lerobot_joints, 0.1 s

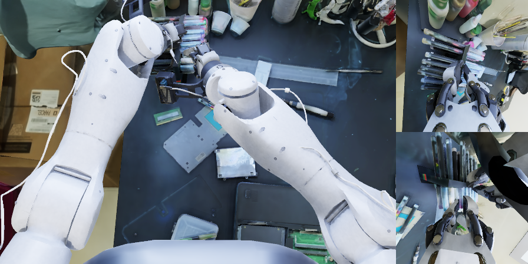R joints -28 -79 22 -57 -111 -24 20, 639 20 130, 71 38 -59, 58 17 80, 8. L joints 25 -97 -74 -30 45 21 -44, 684 60 138, 55 -30 -78, 21 -85 48, 0. Camera 185 -5 1017, 28 1 -96, 4 -100 0
{"right_j1.pos": -28.2, "right_j2.pos": -79.3, "right_j3.pos": 21.7, "right_j4.pos": -57.4, "right_j5.pos": -110.9, "right_j6.pos": -24.3, "right_j7.pos": 20.4, "right_grip.pos": 7, "left_j1.pos": 24.7, "left_j2.pos": -97.1, "left_j3.pos": -73.8, "left_j4.pos": -29.8, "left_j5.pos": 45.4, "left_j6.pos": 21.0, "left_j7.pos": -43.6, "left_grip.pos": 0}

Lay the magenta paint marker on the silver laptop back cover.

{"right_j1.pos": -28.2, "right_j2.pos": -79.3, "right_j3.pos": 21.7, "right_j4.pos": -57.4, "right_j5.pos": -110.9, "right_j6.pos": -24.3, "right_j7.pos": 20.4, "right_grip.pos": 0, "left_j1.pos": 26.1, "left_j2.pos": -96.8, "left_j3.pos": -73.7, "left_j4.pos": -31.3, "left_j5.pos": 45.5, "left_j6.pos": 21.2, "left_j7.pos": -43.6, "left_grip.pos": 0}
